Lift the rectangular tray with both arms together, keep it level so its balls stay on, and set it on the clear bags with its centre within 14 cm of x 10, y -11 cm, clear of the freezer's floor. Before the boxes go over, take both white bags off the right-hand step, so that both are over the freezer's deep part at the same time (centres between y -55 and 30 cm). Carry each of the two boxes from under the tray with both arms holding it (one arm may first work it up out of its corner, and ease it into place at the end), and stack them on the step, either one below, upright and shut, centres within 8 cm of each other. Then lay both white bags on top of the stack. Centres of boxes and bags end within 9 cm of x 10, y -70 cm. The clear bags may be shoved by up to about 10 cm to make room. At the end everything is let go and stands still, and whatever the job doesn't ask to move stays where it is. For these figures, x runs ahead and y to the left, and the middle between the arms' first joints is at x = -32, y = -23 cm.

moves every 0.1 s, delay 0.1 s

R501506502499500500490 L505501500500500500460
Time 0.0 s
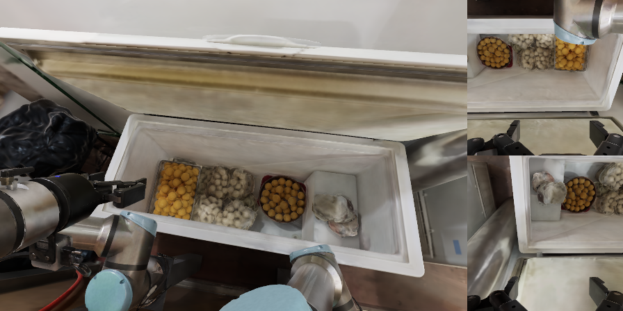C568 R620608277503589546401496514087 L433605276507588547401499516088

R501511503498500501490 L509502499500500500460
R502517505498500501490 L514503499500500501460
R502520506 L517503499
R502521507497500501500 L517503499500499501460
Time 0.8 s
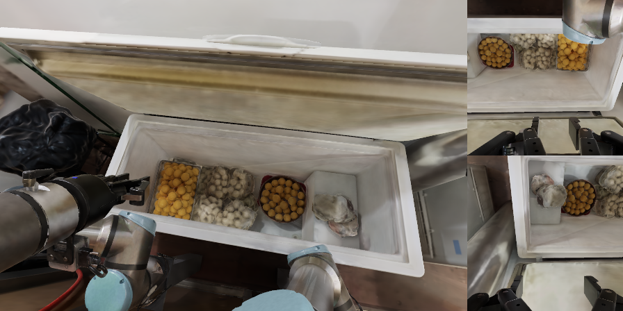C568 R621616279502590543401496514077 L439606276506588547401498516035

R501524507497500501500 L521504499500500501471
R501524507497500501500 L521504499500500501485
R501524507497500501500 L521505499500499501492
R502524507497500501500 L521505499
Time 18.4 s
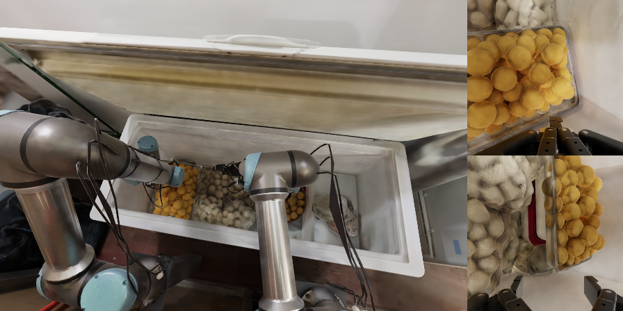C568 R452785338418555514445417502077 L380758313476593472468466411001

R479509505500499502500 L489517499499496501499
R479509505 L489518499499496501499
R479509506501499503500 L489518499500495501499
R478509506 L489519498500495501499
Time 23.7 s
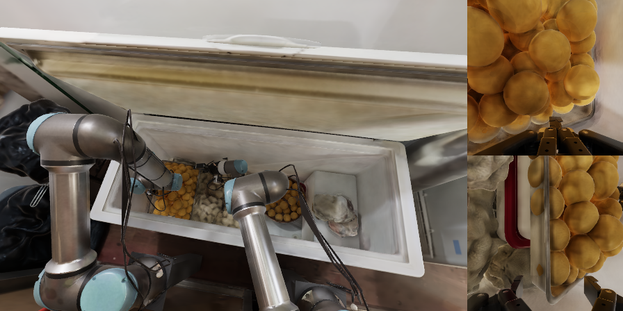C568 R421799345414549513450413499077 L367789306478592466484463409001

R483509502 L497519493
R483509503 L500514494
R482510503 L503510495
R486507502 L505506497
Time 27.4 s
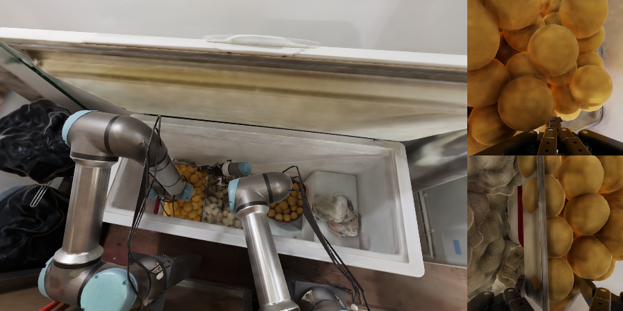C568 R427804344413549512451413500070 L381796302478591466484462409000

R501498501 L505485507
R501498501 L504481508501498500520
R500498501 L503478509501497501520
R500498501 L502477508500495502520
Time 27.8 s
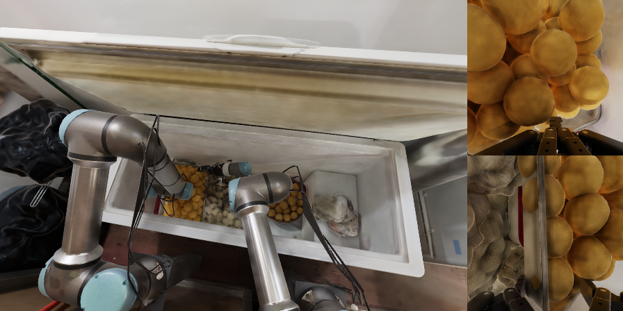C568 R427804344413549512451413500070 L382793303478592466484463409001

R500498501 L501476508500495503520
L501480506500495502510
L498485502501490505500
L496490499502484508500
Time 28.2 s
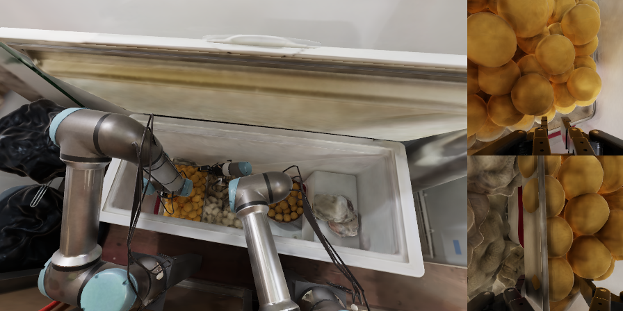C568 R427804344413549512451413500070 L382788305478591465489462408021

L494494496502479510500
L492497494502476512500
L492499493502474513500
L492500493503473513500
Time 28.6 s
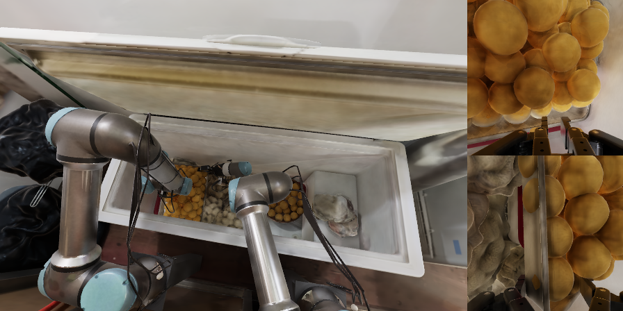C568 R427804344413549512451413500069 L381786304477590463506463407020

L492501492503472514500
L491501491503472514500
L491502490502472514500
L491502490502472514500
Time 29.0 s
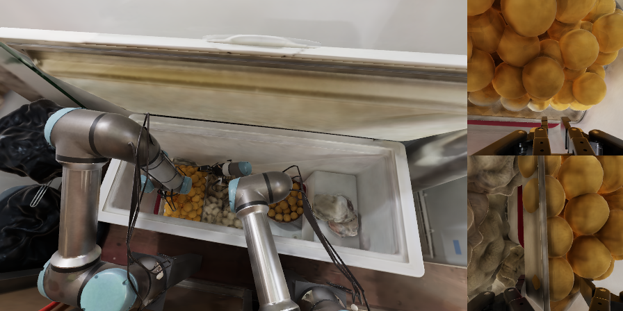C568 R427804344413549512451413500069 L379787302476588460531468411020

L491502490502472514500
L491502490502472513500
L491502491502472513500
L491502491502472513500
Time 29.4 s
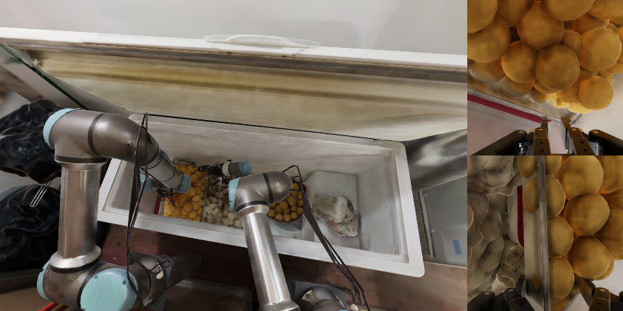C568 R427804344413549512451413500069 L377787300476586456555474420020

L492502491502472513500
L492502491502473513500
L494501492502479511500
L494501493502480510500
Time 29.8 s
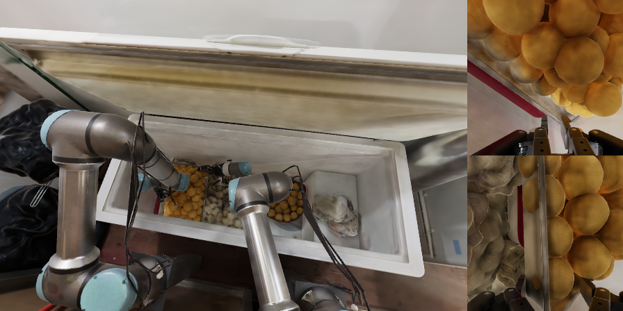C568 R427804344413549512451413500069 L375788298478585452574483435020

L495501493502481509500
L495501494502482509500
L495501494501483508500
L495501494501484508500
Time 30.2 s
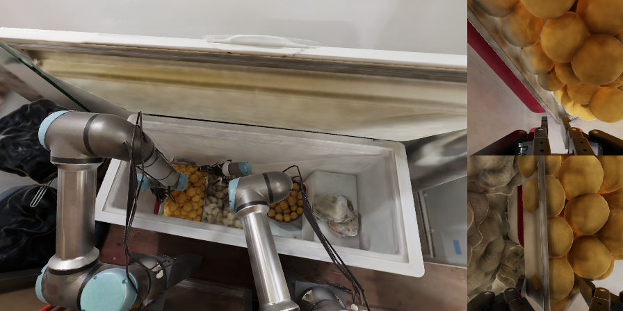C568 R427804344413549512451413500069 L374788296479584450585490448020

L495501494501485507500
L496501495501486507500
L496501495501487506500
L497501495501488506500
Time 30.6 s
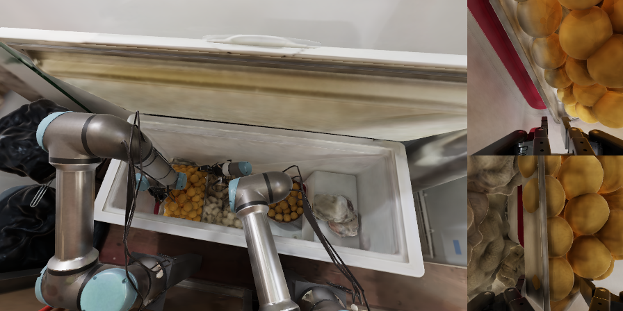C568 R427804344413549512451413500069 L373788295480583448591496459020

L497501496501489505500
L497501496501490505500
L497501496501490505500
L497500497500491504500
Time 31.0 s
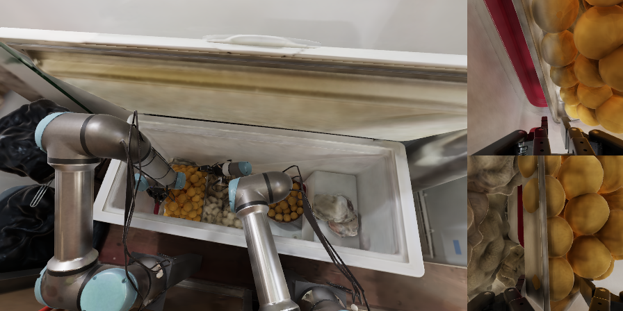C568 R427804344413549512451413500069 L372788294481583447595501468020

L498500497500491504500
L498500497500491504500
L498501496500491504500
L497501496501491505500
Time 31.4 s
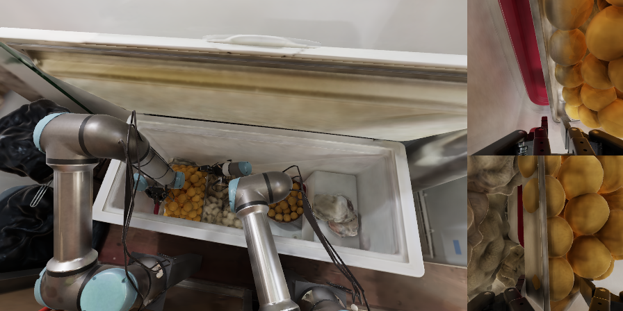C568 R427804344413549512451413500069 L371789293483582446597504475020

L497501496501491505500
L497501496501491505500
L498500497501493503500
L499500498500495502500
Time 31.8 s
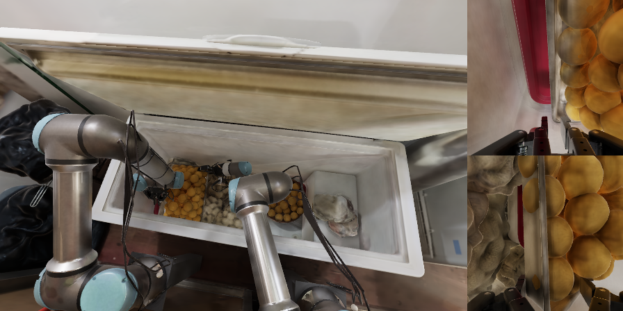C568 R427804344413549512451413500069 L371789292483582445598508483020

L499500499500497501500
hold
hold
hold
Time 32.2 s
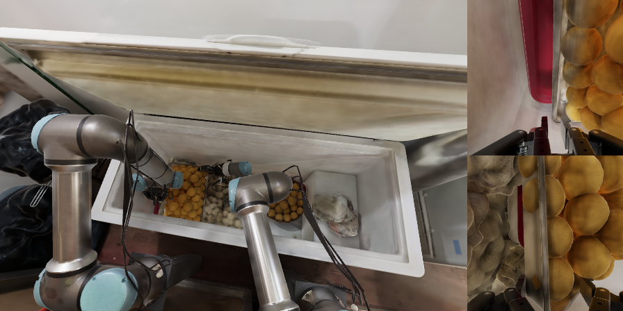C568 R427804344413549512451413500069 L371789292484582445599510486020

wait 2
L500504496
L500509493500499500500
L500509493
L500512491
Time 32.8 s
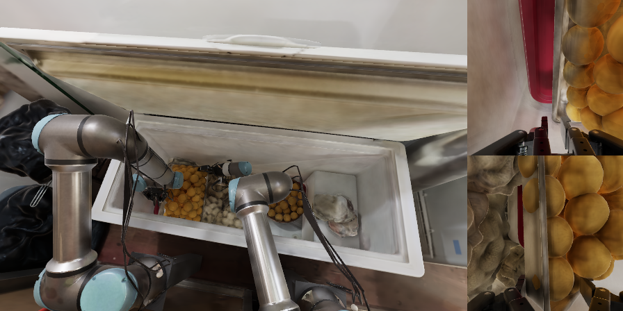C568 R427804344413549512451413500069 L370790291484582445599510487020

L500513491
L500513490500499501500
L500514490
L500513491501498501500
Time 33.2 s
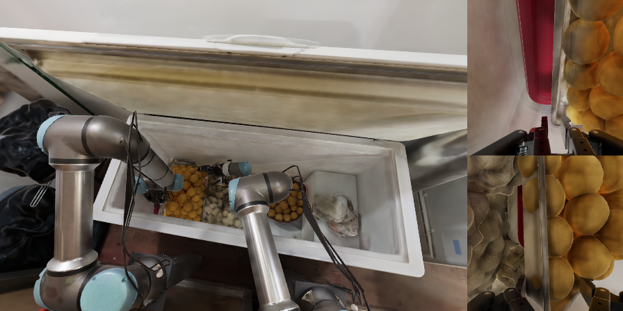C568 R427804344413549512451413500069 L370793289485582445599510488020

L500510493
L500509494
L500509495
L499509495
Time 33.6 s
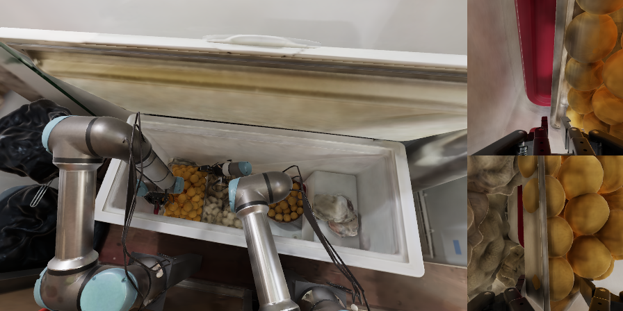C568 R427804344413549512451413500069 L370795287485582445599511489020

L499509495
L499508495
L499508496
L500506497
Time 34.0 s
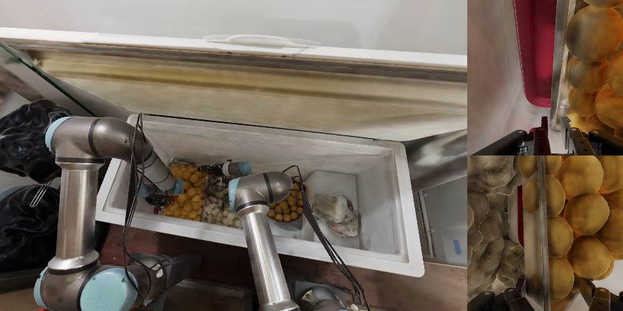C568 R427804344413549512451413500069 L370797286485582445599511489020

L499505498
L499505499
L499505499
L499505499
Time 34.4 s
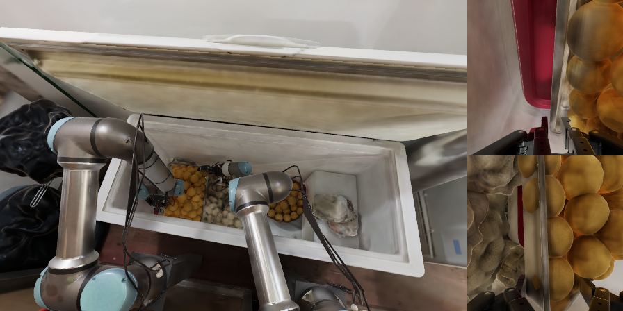C568 R427804344413549512451413500069 L370799285485582445599511489020

L499505499
L499505499
L499504499
L499504500
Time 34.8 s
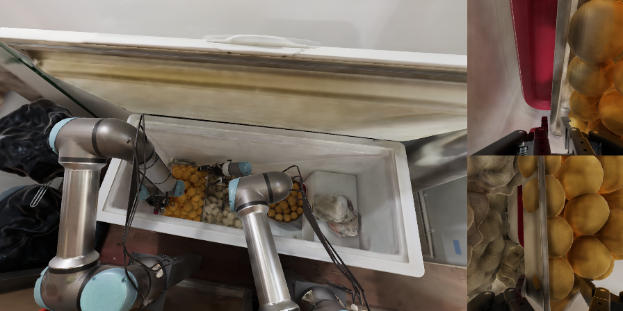C568 R427804344413549512451413500069 L370800285485582445599511489020

L499504500
L499504500
L499504500
L499504499
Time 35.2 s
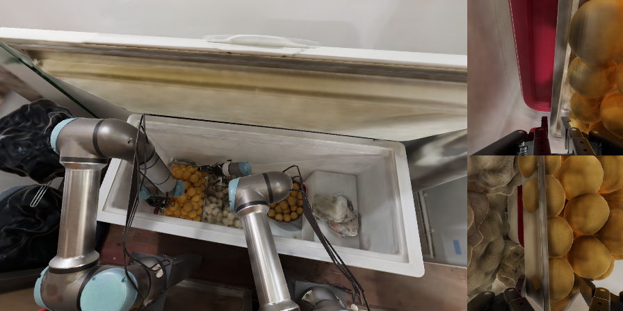C568 R427804344413549512451413500069 L370801285485582445599511489020

L499504499
L499504499
L499504499
L499503500
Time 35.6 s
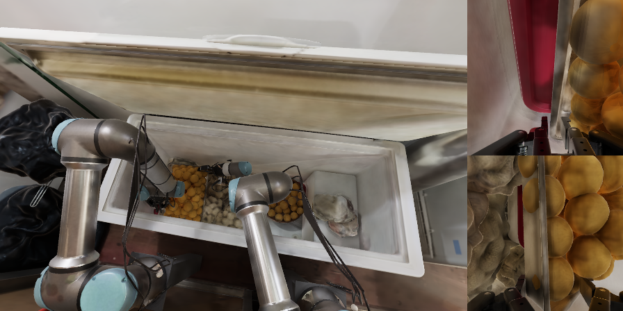C568 R427804344413549512451413500069 L370802284485582445599511489020

hold
L500501501500500500480
L500500501500500500480
L500500501500500500480
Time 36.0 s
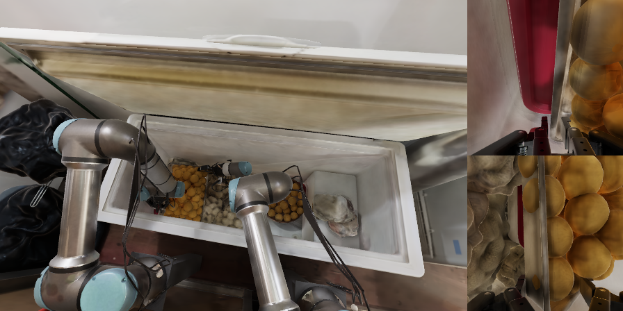C568 R427804344413549512451413500069 L370802284485582445599511489020

hold
L500500500500500500490
L500500500500500500490
L500500500500500500490
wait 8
R502495501 L501495501
R504489501500501499490 L503489502
R506484502 L504484503499501499490
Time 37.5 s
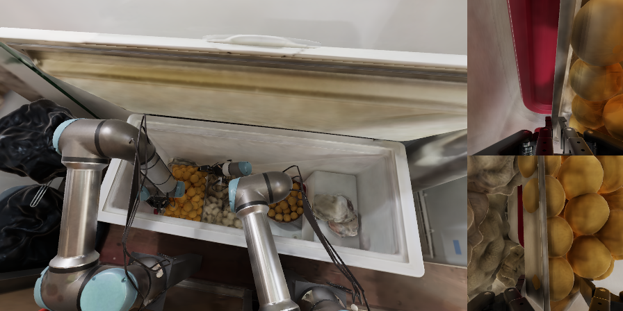C568 R427804344413549512451413500069 L370802284485582445599511489011

R508479503499501499490 L506479505
R509477503 L507477505
R509479503499501499490 L507479505498501499490
R512483502 L510482503
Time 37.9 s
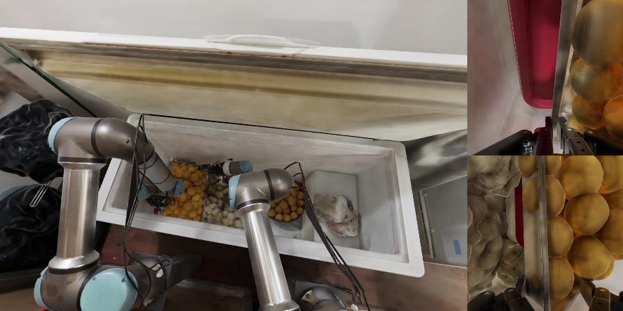C568 R429800344414550512450413501069 L371798285485582444599510489011

R516487501499501499490 L514486503498501499490
R519489500499501499490 L517488502498502499490
R522491499499501499490 L519490501498502499490
R523492499498502499490 L520490501498502499490
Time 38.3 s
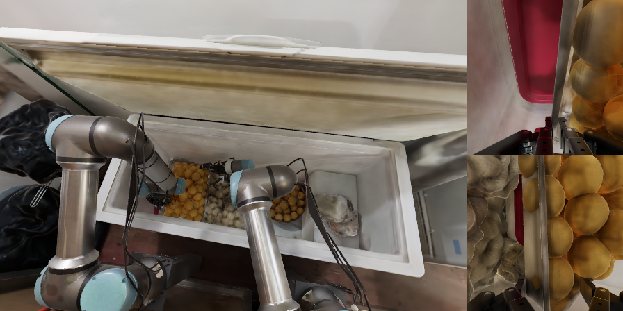C568 R432797344415550513449414502069 L374795286486581443599509488011

R518493499 L516492501
R518495499 L516494500
R519497498 L517496500499501499490
R521498498499501499490 L519498499
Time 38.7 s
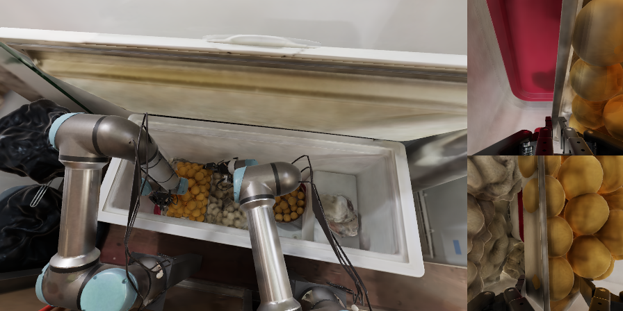C568 R437795344415551513449414504069 L378793286486581443599508487011

R522499498 L521498499498501499490
R523500497 L522499499
R524500497499501499490 L522499499498502499490
R524500497 L522499499
